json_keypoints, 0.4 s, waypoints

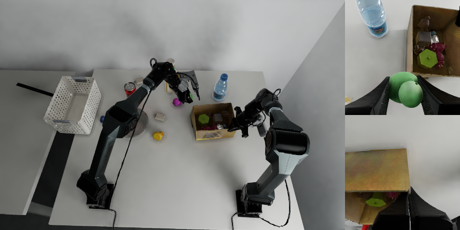R 287 -244 92, -8 42 -90, -99 -12 3, 3. L 425 -49 136, 5 -54 -84, -98 -20 7, 44. Camera -167 -8 939, 52 3 -85, 5 -100 -1
{"right": {"points": [296.0, -295.1, 200.3, 298.6, -242.7, 91.7, 275.3, -245.5, 92.3]}, "left": {"points": [418.8, 15.1, 236.9, 393.7, -55.9, 138.1, 456.3, -42.8, 133.6]}}

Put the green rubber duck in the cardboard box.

{"right": {"points": [295.0, -295.1, 200.7, 294.8, -242.5, 92.4, 275.0, -244.9, 93.1]}, "left": {"points": [416.4, 8.5, 241.5, 410.1, -62.9, 144.8, 429.7, -59.2, 142.9]}}
